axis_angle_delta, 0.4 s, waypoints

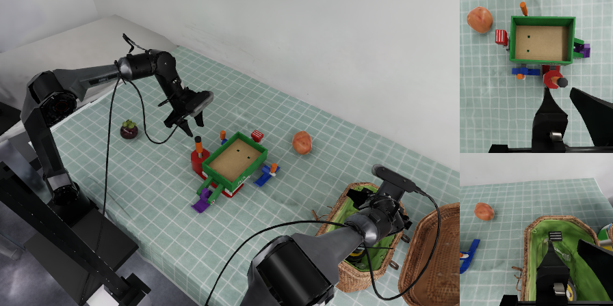R 443 -397 151, 65 0 -76, -1 -100 -1, 48. L 356 128 167, 7 -35 -94, -100 3 -8, 41. Camera -67 -331 826, 49 38 -79, 61 -79 -1

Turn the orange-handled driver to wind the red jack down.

right position: 0.0 0.0 0.1; rotation: -0.55 0.80 -0.25 0.4; gripper: 4.8
left position: -0.8 -0.1 -0.4; rotation: 0.01 0.65 -0.76 3.1; gripper: 4.0
